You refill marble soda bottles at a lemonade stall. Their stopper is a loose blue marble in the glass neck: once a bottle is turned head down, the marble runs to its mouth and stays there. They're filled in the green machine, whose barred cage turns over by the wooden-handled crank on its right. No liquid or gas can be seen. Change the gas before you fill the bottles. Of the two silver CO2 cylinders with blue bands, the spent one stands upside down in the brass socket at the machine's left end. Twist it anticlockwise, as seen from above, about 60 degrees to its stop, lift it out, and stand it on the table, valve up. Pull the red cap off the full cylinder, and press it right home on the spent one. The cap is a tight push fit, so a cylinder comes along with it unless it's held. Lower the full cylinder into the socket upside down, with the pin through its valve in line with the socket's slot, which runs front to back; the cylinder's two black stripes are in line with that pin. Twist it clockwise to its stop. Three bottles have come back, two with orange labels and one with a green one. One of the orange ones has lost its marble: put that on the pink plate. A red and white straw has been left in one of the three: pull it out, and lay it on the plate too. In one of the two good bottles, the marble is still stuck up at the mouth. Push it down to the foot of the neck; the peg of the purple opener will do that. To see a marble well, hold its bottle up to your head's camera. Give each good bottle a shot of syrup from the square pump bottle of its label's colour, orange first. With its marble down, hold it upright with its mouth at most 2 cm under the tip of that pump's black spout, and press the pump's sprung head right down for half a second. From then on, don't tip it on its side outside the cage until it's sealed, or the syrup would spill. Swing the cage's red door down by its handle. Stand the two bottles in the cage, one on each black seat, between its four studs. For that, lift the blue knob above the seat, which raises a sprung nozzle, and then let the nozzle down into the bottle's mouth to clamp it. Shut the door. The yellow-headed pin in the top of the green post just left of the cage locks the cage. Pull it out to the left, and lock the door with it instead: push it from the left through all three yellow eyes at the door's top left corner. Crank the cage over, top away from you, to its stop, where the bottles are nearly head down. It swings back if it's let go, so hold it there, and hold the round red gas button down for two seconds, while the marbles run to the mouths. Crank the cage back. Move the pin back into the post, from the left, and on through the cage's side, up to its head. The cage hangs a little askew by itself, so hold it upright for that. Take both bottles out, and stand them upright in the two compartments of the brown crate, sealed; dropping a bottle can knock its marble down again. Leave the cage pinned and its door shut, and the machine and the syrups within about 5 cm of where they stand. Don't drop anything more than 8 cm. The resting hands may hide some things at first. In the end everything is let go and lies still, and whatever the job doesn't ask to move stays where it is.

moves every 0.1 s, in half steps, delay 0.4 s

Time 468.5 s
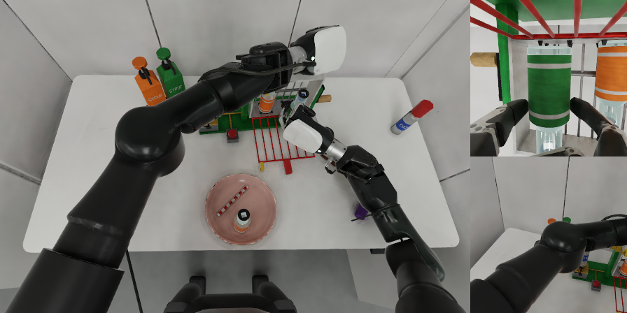C566 R550643356507511599400499508040e597632254 L548613369492570571599499512021e474578294

R501492503 L497496501
R501492503 L497496501
R501492503 L497494501
R501492503 L497494501
R501494503 L497496501
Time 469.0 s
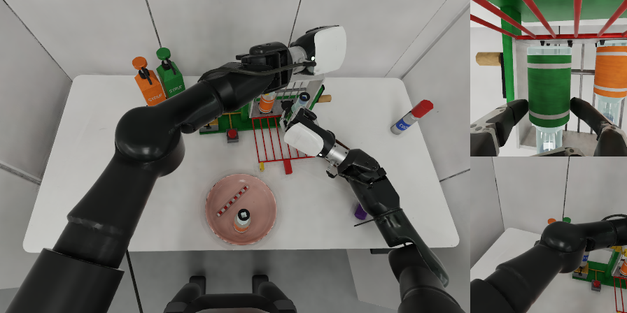C566 R550643354507511599400499508040e598632252 L548613369492570571599499512021e474578294

R501494503 L497496501
R499496502 L497494501
L497494501
L497496501
L497496501
L497496501
L497504501
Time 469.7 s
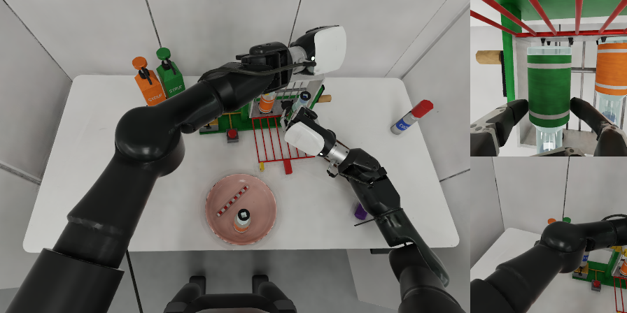C566 R550642354508511599400498508040e598632252 L548613369492570571599499512021e474578294

L497512501
L497518501
L499512502
L499510502
L500512500
L500514500
L500516500e507496498
L501510503e507492498
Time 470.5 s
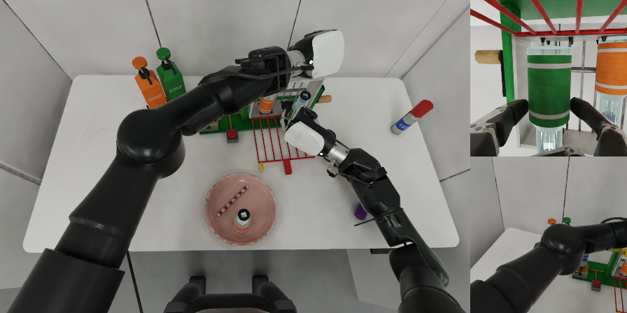C566 R550642354507511599400498508040e598632252 L548616369492571570599499512021e474580294

L499502504
hold
hold
hold
L497502501499498502527
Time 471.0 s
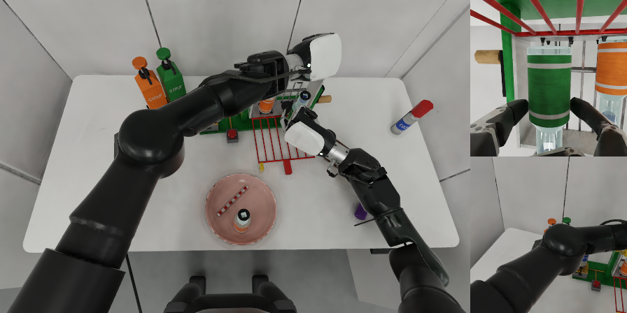C566 R550642354507511599400498508040e598632252 L548618369493571570599498512021e474580294

L497502501499498502527
L497500501500500500514
L504498499501502498505
L503498499
hold
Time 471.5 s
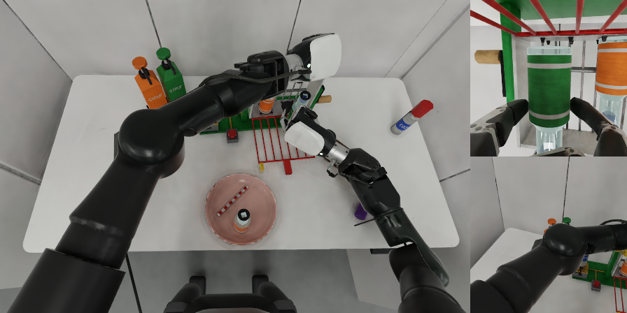C566 R550642354507511599400498508040e598632252 L547619369491571570599499513030e474580294

hold
L501486490
L502474482
L506458470
L503444467
L503458480
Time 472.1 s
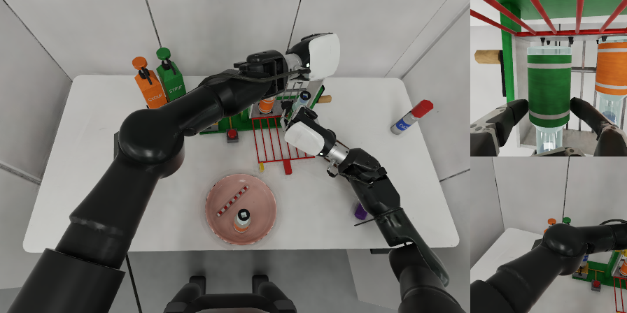C566 R550642354508511599400498508040e598632252 L547619369491570570599500513036e474579294

L502476494
L498492499
L496498501
L495498502
hold
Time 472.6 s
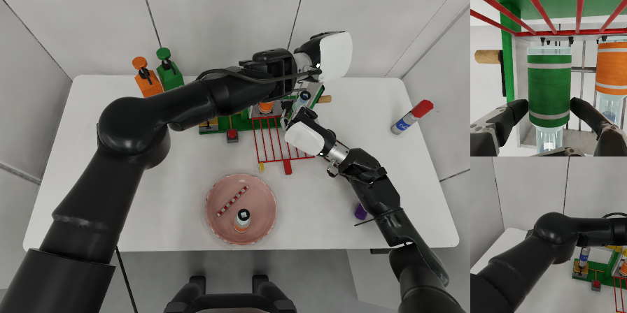C566 R550642354508511599400498508040e598632252 L549611363492570571599500511036e469575296

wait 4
R517490476500506500490
R533480452500512500490
R536482445500512500490
R550498454498518499490
R564506463496526499490
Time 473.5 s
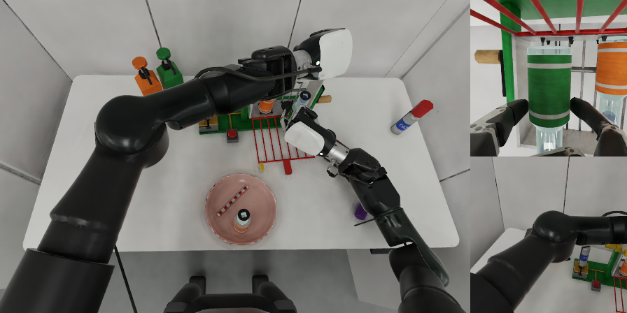C566 R551641353509510599400498509040e600632250 L548610363492570571599500512036e468574296

R561506470496524499490
R561506470498524499490
R566506468498528499490
R562506468498526499490
R557506469498524499490
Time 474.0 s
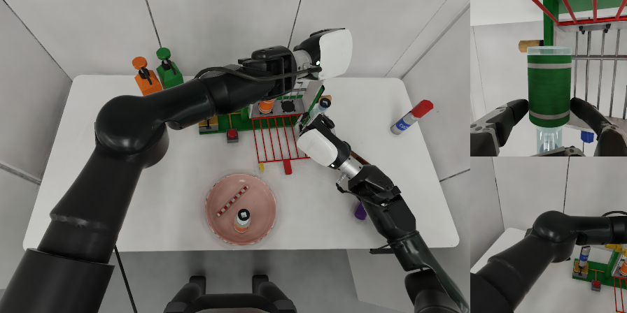C566 R562638345525510596403497525040e605634239 L548610363492570571599500512036e468574296

R555506470496522499490
R550506473496520499490
R539504478496516499490
R527514484496510501490
R515522488496506499490
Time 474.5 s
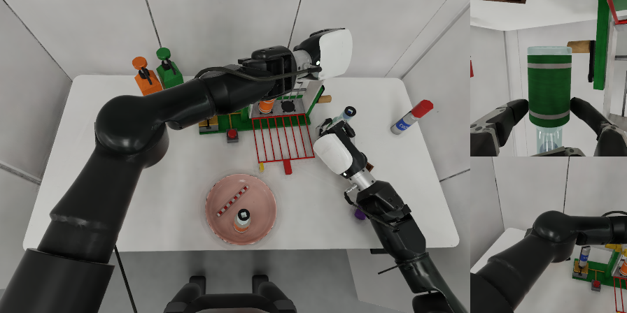C566 R576638339545511589411497546040e606635229 L548610363492570571599500512036e468574296

R511524491
R508522494497504501490
R506520496
R504520495
R506520494498504499490
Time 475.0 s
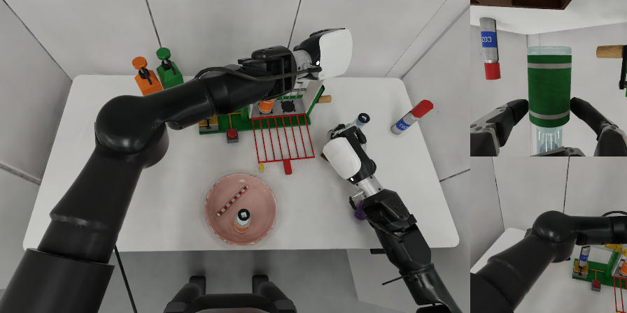C566 R584641335554513583417498555040e607635223 L548610363492570571599500512036e468574296

R504518493
R501512496
R501506498
R501504498
hold
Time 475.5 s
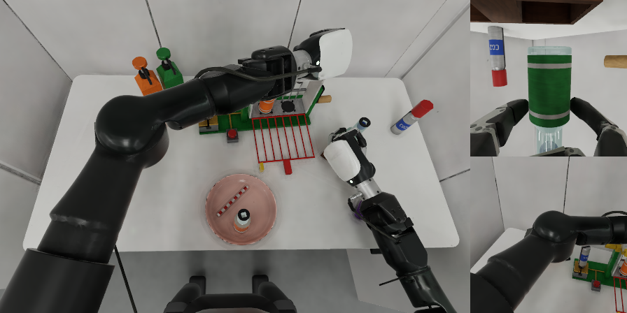C566 R586644335556514581418498557040e606636222 L548610363492570571599500512036e468574296

R499504497
hold
hold
hold
hold
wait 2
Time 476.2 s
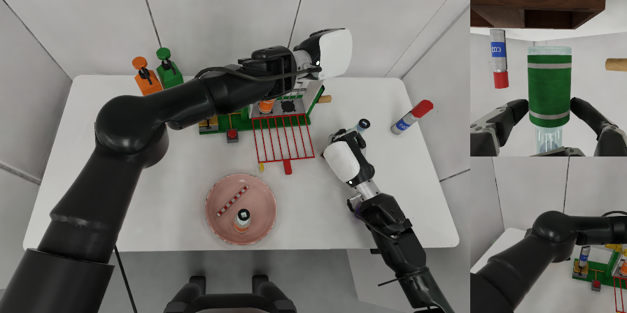C566 R586645335557515581418498558040e605637222 L548610363492570571599500512036e468574296

hold
R498522499
R496538499
R495548496
R495534496
R496526499
R498530499
R499534497
R499532497494500500490
R497536497491500501490
